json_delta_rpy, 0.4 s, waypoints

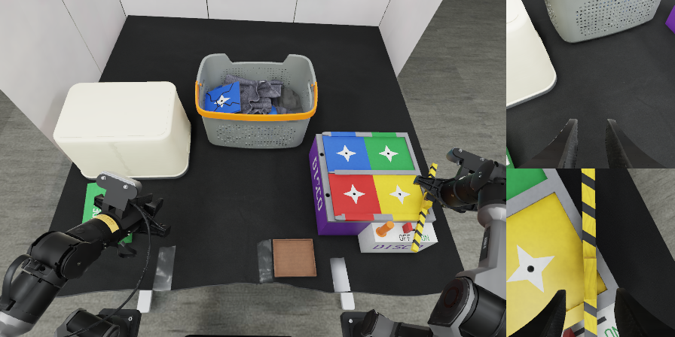R 295 -474 201, 27 -14 -95, -46 -89 0, 35. L 248 196 268, 70 -31 -65, -40 -92 0, 20. Camera -4 -7 857, 50 -2 -87, 1 -100 2

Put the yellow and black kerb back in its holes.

{"right": {"position": {"x": 13.2, "y": -6.1, "z": -38.2}, "rotation": {"roll": 0.0, "pitch": 0.1, "yaw": 0.0}, "grip": 0.36}, "left": {"position": {"x": 0.0, "y": -0.2, "z": 0.1}, "rotation": {"roll": -0.1, "pitch": 0.0, "yaw": 0.0}}}
